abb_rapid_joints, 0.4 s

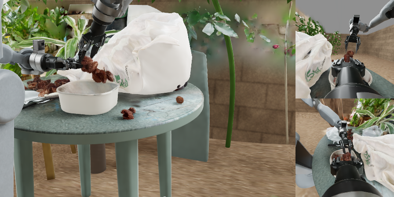R joints -21 8 -32 127 41 -35 -35, 357 -164 186, 27 53 -80, 95 -29 12, 54. L joints 30 -59 40 -75 -50 -19 53, 384 -146 155, -14 -99 1, -99 14 1, 29. Camera -605 -702 359, 91 29 -29, 30 -95 0
T_ROB_R: MoveAbsJ [-20.6,8.1,-31.9,127.4,40.6,-35.0,-35.0], vmax, fine, tool0;
T_ROB_R: g_MoveTo 53.6;
T_ROB_L: MoveAbsJ [29.8,-58.6,39.9,-75.1,-49.8,-18.7,53.0], vmax, fine, tool0;
T_ROB_L: g_MoveTo 28.7;

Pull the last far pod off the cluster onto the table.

T_ROB_R: MoveAbsJ [-20.6,8.0,-31.8,127.1,40.5,-34.9,-35.2], vmax, fine, tool0;
T_ROB_R: g_MoveTo 11.4;
T_ROB_L: g_MoveTo 0.0;
